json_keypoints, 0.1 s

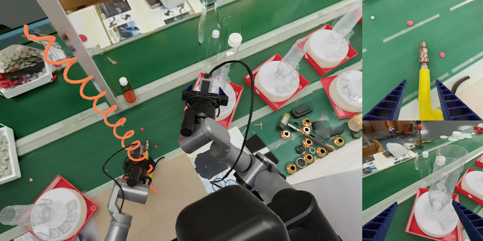R 517 -262 288, 74 -51 -44, -57 -82 1, 103. L 432 76 30, 55 -30 -78, -48 -88 0, 56. Camera 147 27 1134, 32 -16 -94, -44 -90 0
{"right": {"points": [428.1, -200.9, 341.0, 551.8, -211.5, 288.1, 481.8, -313.2, 288.8]}, "left": {"points": [366.0, 112.2, 124.2, 413.6, 43.1, 30.4, 449.8, 109.8, 30.3]}}

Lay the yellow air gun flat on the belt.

{"right": {"points": [428.0, -201.1, 340.9, 551.7, -211.7, 288.0, 481.7, -313.4, 288.8]}, "left": {"points": [365.3, 111.8, 114.9, 422.2, 59.8, 21.1, 439.7, 91.8, 21.1]}}
